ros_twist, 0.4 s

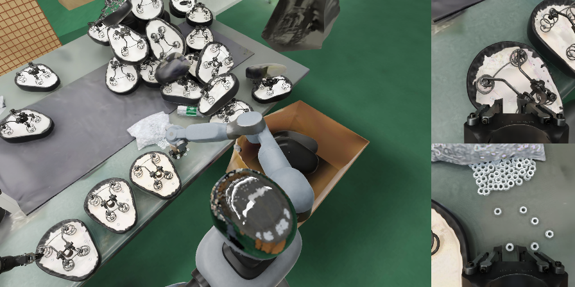R 621 -154 12, 20 -3 -98, -20 -98 -1, 23. L 523 554 183, 18 -30 -94, -51 -84 17, 24. Camera -49 150 1228, 42 -36 -84, -65 -76 0

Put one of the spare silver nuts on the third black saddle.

right_twist: {linear: {x: 0.002, y: 0.003, z: 0.002}, angular: {x: 0.00, y: -0.01, z: 0.00}}
right_gripper: {position: 0.003}
left_twist: {linear: {x: 0.000, y: 0.000, z: 0.000}, angular: {x: 0.00, y: 0.00, z: 0.00}}
left_gripper: {position: 0.024}
